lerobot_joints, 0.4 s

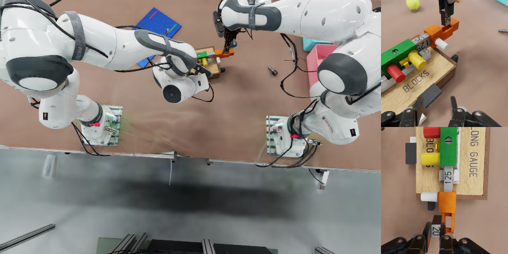R joints -74 -16 114 -123 24 122 -78, 373 -147 178, -14 3 -99, 96 25 -13, 14. L joints -89 10 16 -135 79 156 -117, 206 -30 141, 58 -34 -74, -50 -87 0, 40. Camera -246 9 1035, 22 1 -98, 6 -100 0
{"right_j1.pos": -74.3, "right_j2.pos": -16.3, "right_j3.pos": 114.2, "right_j4.pos": -123.4, "right_j5.pos": 23.6, "right_j6.pos": 121.8, "right_j7.pos": -78.2, "right_grip.pos": 16, "left_j1.pos": -89.4, "left_j2.pos": 9.6, "left_j3.pos": 16.0, "left_j4.pos": -135.0, "left_j5.pos": 79.0, "left_j6.pos": 156.2, "left_j7.pos": -117.0, "left_grip.pos": 47}

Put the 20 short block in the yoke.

{"right_j1.pos": -76.4, "right_j2.pos": -20.2, "right_j3.pos": 115.4, "right_j4.pos": -120.7, "right_j5.pos": 23.9, "right_j6.pos": 120.4, "right_j7.pos": -78.5, "right_grip.pos": 0, "left_j1.pos": -89.4, "left_j2.pos": 9.6, "left_j3.pos": 16.0, "left_j4.pos": -135.0, "left_j5.pos": 79.0, "left_j6.pos": 156.2, "left_j7.pos": -117.0, "left_grip.pos": 47}
